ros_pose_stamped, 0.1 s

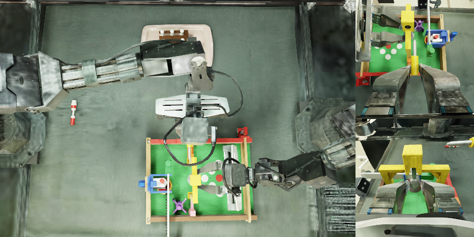R -133 -63 124, -5 91 -41, 100 4 -3, 21. L -36 -42 195, -58 2 -82, -1 100 4, 11. Camera -116 -4 858, 18 -2 -98, 0 -100 2
right_pose: {position: {x: -0.1333, y: -0.0628, z: 0.1237}, orientation: {x: -0.587, y: -0.600, z: -0.365, w: 0.402}}
right_gripper: {position: 0.0209}
left_pose: {position: {x: -0.0360, y: -0.0422, z: 0.1953}, orientation: {x: 0.010, y: -0.953, z: -0.015, w: 0.303}}
left_gripper: {position: 0.0106}

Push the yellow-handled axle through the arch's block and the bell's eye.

right_pose: {position: {x: -0.1331, y: -0.0629, z: 0.1235}, orientation: {x: -0.588, y: -0.600, z: -0.365, w: 0.402}}
right_gripper: {position: 0.0000}
left_pose: {position: {x: -0.0427, y: -0.0532, z: 0.1905}, orientation: {x: 0.005, y: -0.949, z: 0.001, w: 0.315}}
left_gripper: {position: 0.0000}
